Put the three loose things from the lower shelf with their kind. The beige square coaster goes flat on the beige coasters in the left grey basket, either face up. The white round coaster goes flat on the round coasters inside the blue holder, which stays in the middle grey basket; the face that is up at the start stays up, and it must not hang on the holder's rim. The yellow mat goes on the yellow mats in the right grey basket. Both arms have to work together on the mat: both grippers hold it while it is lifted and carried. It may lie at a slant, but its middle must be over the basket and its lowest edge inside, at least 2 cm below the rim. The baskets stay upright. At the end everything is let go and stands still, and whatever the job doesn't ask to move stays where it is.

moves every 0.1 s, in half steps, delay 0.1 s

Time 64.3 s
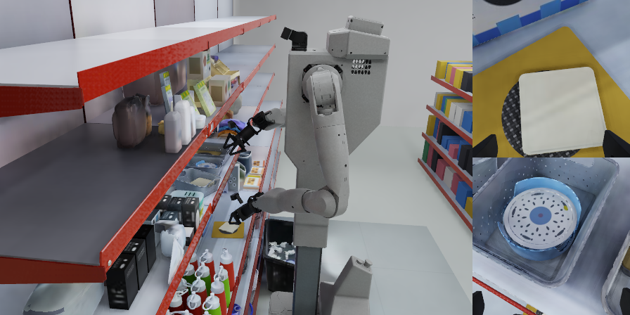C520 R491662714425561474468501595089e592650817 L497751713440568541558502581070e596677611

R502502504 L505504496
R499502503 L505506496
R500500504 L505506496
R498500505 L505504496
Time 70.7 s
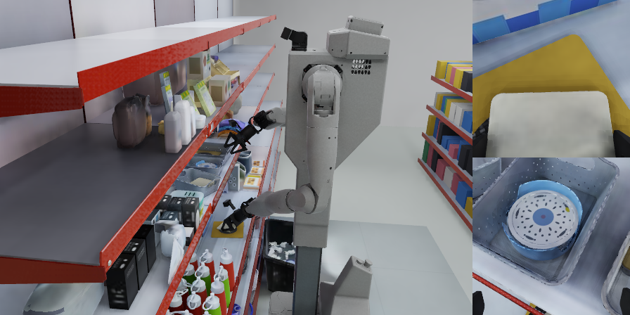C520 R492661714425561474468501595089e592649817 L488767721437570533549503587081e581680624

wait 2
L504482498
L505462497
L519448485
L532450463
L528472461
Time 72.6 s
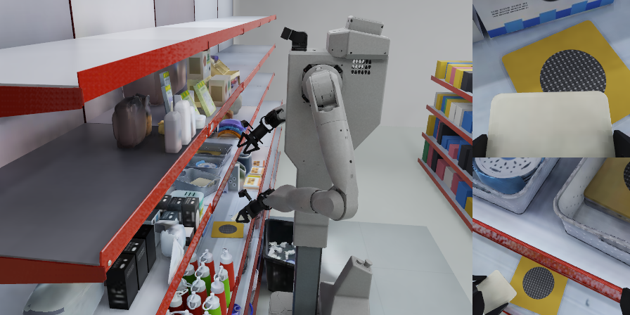C520 R509667732427565478471500596089e612629832 L506740696435566537550500587081e601669590

R536526534504502494500 L500466452500500504490
R537534538501506493500e526450519 L497454451504500505490
R546544547504506489500e525440521 L497442446505500506490
R537536533503504492500 L498464453
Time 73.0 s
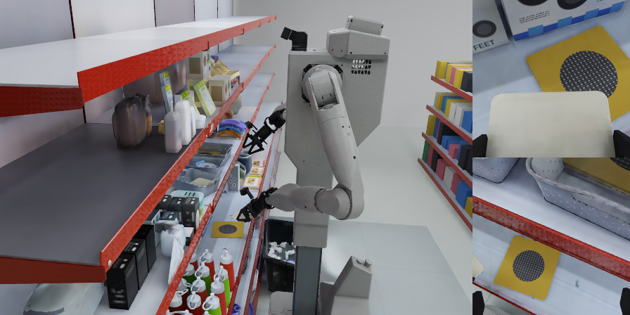C520 R515671739429568481474500596089e615617837 L507733686434564538550500586081e602663580

R529546531503508488495 L500464456503502505490
R519554531500514487495 L500452452505502506490
R520562535500518485495 L499442445505500506490e518454448
R517544523499514489500 L498464453e516466464
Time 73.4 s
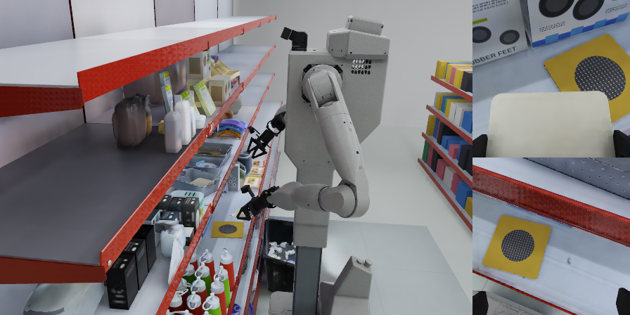C520 R520680747434574486480500598084e618612839 L507725677432562540551500586081e603656570

R513546518498514490495e524526485 L503462463502500504490
R510558522499516487493e528538479 L506450464504502505490
R517574523498518486495 L500434456506502508490
R515552513499512489500 L494456459501502506490
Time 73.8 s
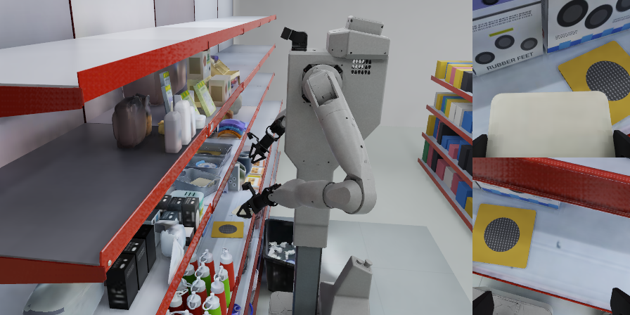C520 R521690752438578493491502600076e621616837 L507717668431559541551500586081e605649562

R510548517499512489494 L499454470
R510556522499516487495 L497438475
R510568526498518486500e527544468 L496424473
R508548516500512491500e527538472 L495450476
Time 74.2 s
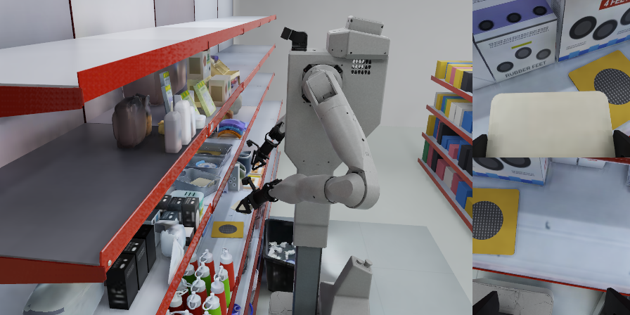C520 R523701757444583499501502600069e624621834 L506707661430558542551500586081e604640554

R514550511499514489495 L497450484
R517560514498516486495 L499436487499502498490
R512570525498518486500 L495418489e496458471
R506548517500512491500e521536468 L492440488e497470479
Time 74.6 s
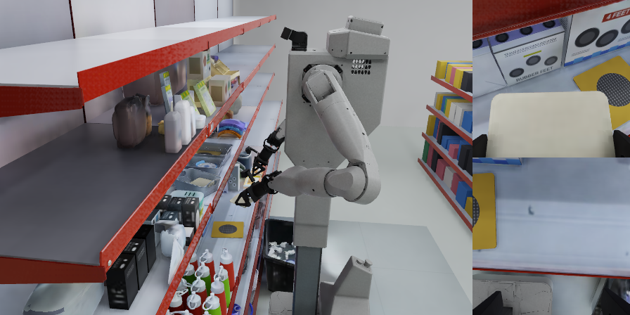C520 R524712762451587505512502599064e627628828 L504696657431559541551500586081e602633548

R503544505500514491495e522550457 L499448494500502500490
R505554496499518487495 L503440497
R508570490496520482495 L492418493500504500490
R497544495498514490500 L492440493
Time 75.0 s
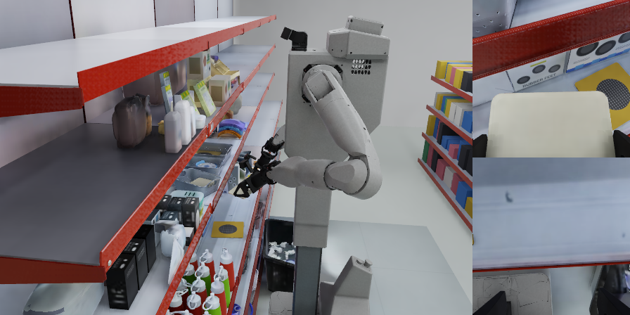C520 R526723765460591510523499597059e630637821 L503685655431560541552500586081e600626544

R484536479495500504500e512540459 L496448495
R482546466492488510500e513534461 L492440493499502498490
R490562458489488509500 L485422491
R503548468493494503500 L491444495e465454476
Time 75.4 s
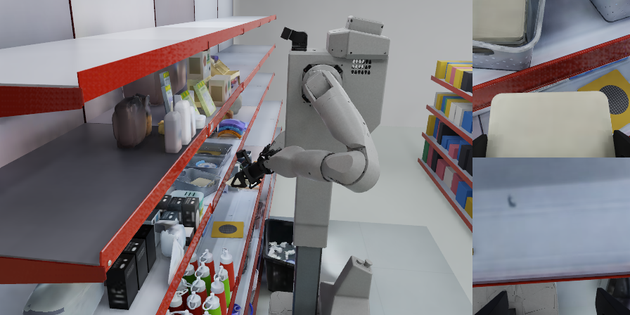C520 R522732762457590507522503598057e631645814 L500673652432561541552500585081e595619539

R489534466496494506500 L483466497500504500490e466466483
R468530455494490511500 L466468493500506500490
R466536436491488513500e491544456 L446456487500504504490
R483526457494494507500e499532463 L464470493
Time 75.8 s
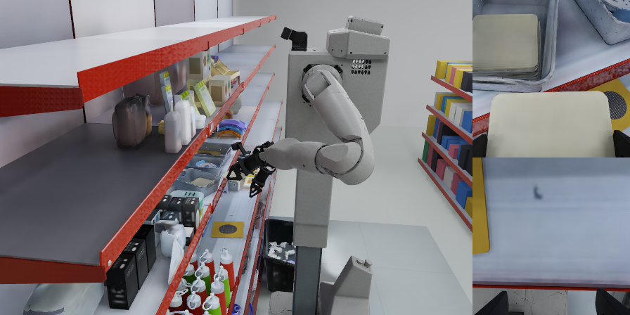C520 R520740754452588500514508599057e630649810 L495665650433561543554500584081e589613536

R485528454494494507500 L463482495502504504490
R479534446493490510500 L451488494502504504490
R473540442492490510500 L431484488501504506490e471514504
R477522455493494508500 L451482494501502506490e483514506
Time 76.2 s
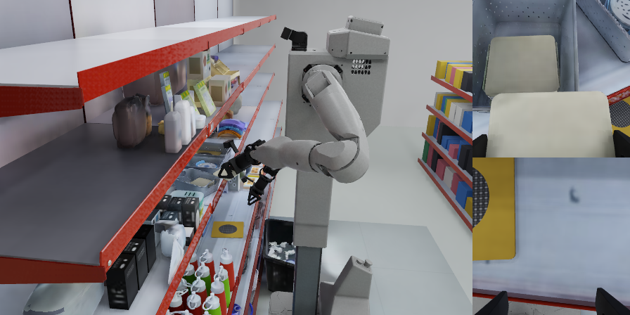C520 R518747745448585493507512599057e628655804 L487663648434560545556500583081e585612535

R475524459494494507500 L461486496
R472532453495490509500 L464488499502502504490
R469534452495490509500 L456486496
R468526460496496506500 L469484494
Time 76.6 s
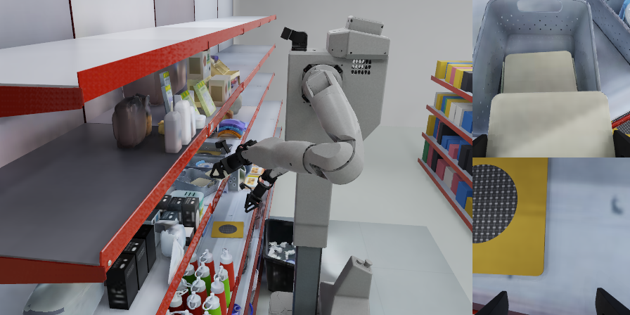C520 R514754737444582486500516599057e625660799 L479662647434560545557500582081e581613536

R469520475 L488488503
R468514479 L500494504
R478510486 L501494506
R483508486 L500492504
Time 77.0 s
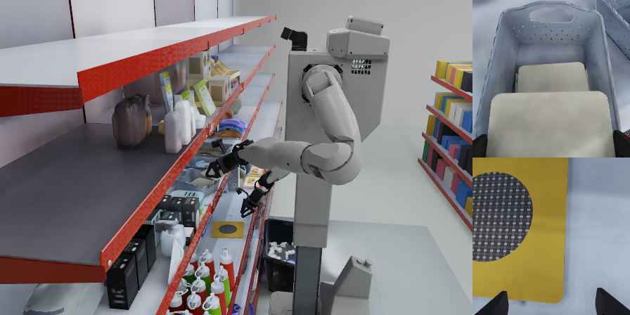C520 R508758733442580485499517599057e621664794 L476661646433559545557501582081e580614536

R487510486 L500492504
R485508487e494512478 L499494503
R485506487e495512480 L501496502
R487506486
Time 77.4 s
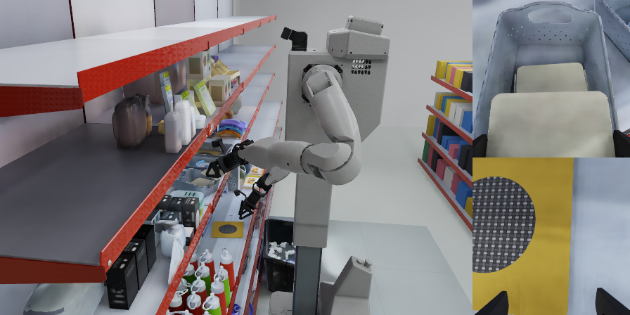C520 R506759731442580485499517599057e619666792 L476661647433559545557501582081e580614536

R488510488
R489506490
R493500490
R498498490
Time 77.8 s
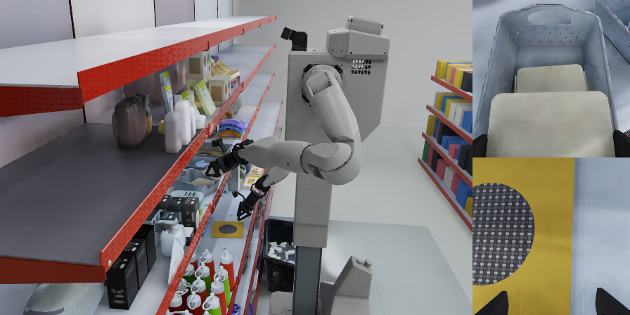C520 R504761731442580486499517598057e618667790 L476661647433559545557501582081e580614536

R500500491
R500500491
R498498492
R499498494
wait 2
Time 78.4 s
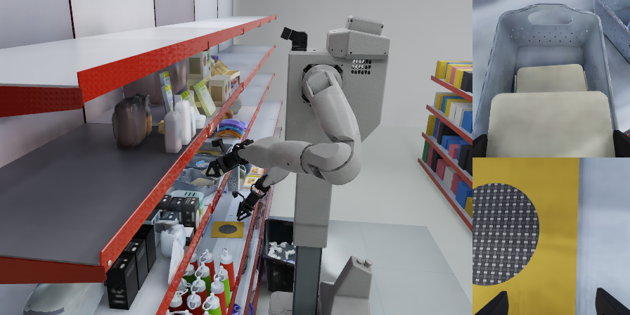C520 R504761730442580485499518598057e617667789 L476661647433559545557501582081e579614536

hold
L492504506499500498490
L483508510498500496490
L479502507
L470498507499498498490
L473506513497498495490
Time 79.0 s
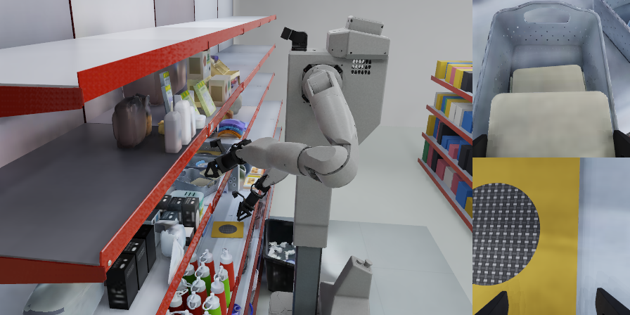C520 R504761730442580485499518598057e617667789 L475662648435561545558501582081e577618538

L455514523494496492490
L437514531493496490490
L437522531493496490490e441578554
L443528533493496490490e438564548
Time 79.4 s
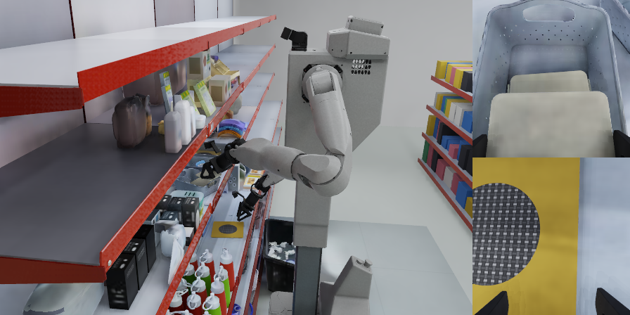C520 R504761730442580485499518598057e617667789 L470666651438566542557501582081e572627543

L452534529494498492490e442546537
L460534523495500494490e449530528
L469526514e461512516
L478514506
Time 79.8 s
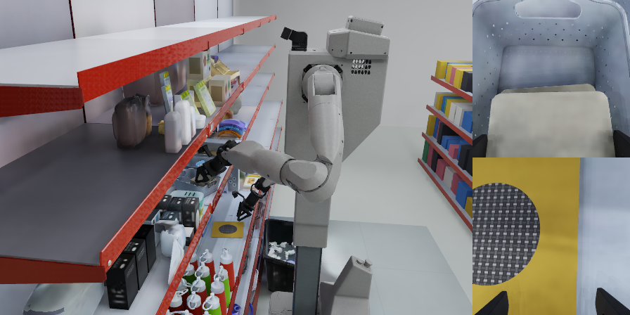C520 R504761730442580485499518598057e617667789 L464673655441570540557501582081e565633548

L487502500501498502514
L494502501500498500510
L497502499500500500508
Le494494496
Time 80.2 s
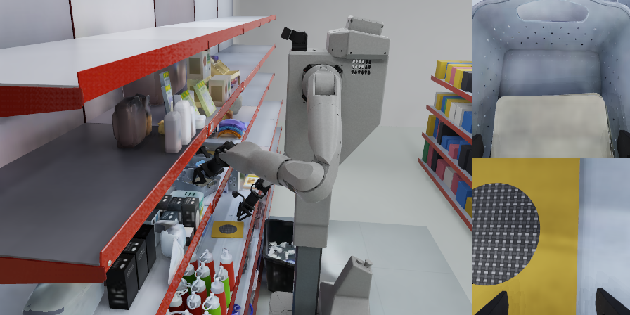C520 R504761730442580485499518598057e617667789 L462674656441570539556501583089e563634549

hold
hold
hold
hold
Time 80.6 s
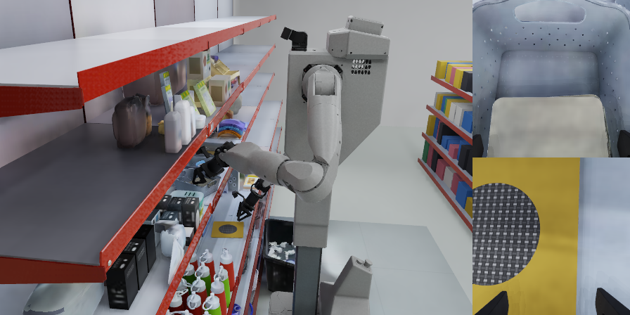C520 R504761730442580485499518598057e617667789 L462674656441570540556500583089e563634549

L509484491501500502500
L520470486502500504500
L534462478503500507500
L544468476505500506500e521414449
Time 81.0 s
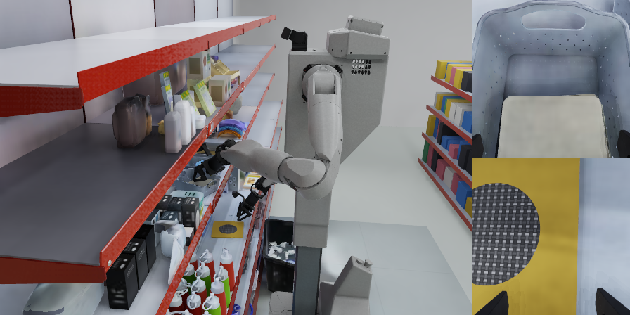C520 R504761730442580485499518598057e617667789 L463669655439568541556501583089e564629545

L550482470503500505500e520400447
L539488475500502504500
L536490477502502504500
L534490482504500505500
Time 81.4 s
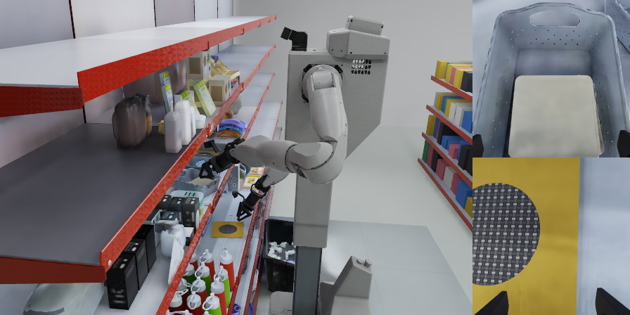C520 R504761730442580485499518598057e617667789 L470663649435563542555501583089e567612537

L534498487
L531500486500502500500
L521494488
L525496487499502503500
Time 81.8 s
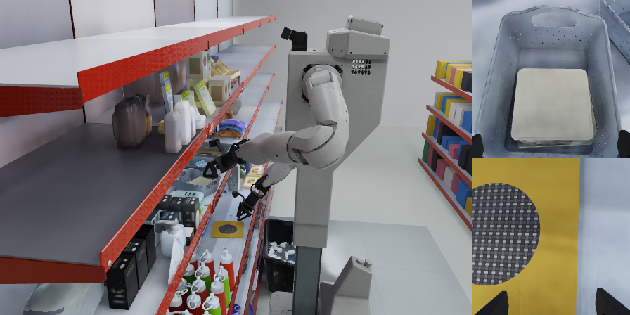C520 R504761730442580485499518598057e617667789 L475661647433559544555500583089e566598533

L521494488
L544510491497500497500
L563522493495498494500
L580534496495500489500
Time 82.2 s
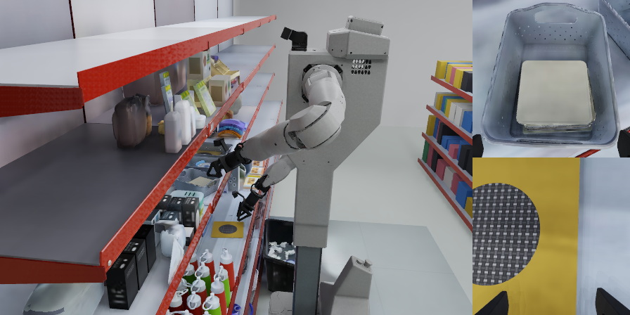C520 R504761730442580485499518598057e617667789 L480660644432559543554502584089e562584531

L580534496494500487500
L573530495493498490500
L552522498497498493500
L548532504497502493500
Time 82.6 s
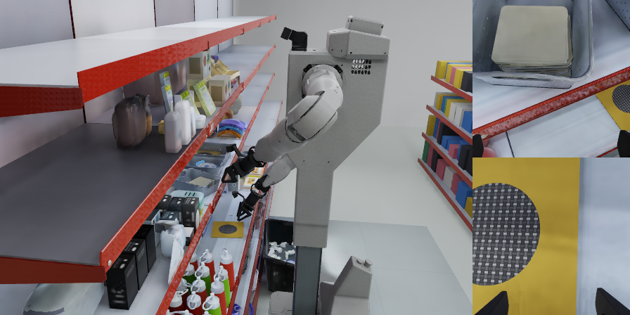C520 R504761730442580485499518598057e617667789 L494667643435565540553501585089e560578531

L550542508493502494500
L545540508494502492500
L542540516494514496500
L529538515486528504500
